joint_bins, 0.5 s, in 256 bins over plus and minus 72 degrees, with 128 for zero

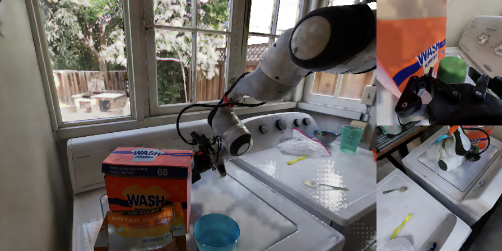R joints 1 51 4 -95 82 110 35, 636 271 75, 3 95 -31, 100 -4 0, 85. Camera 34 437 465, 88 -36 -30, -38 -93 1

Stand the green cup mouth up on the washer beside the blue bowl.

128 128 128 128 128 128 128 255
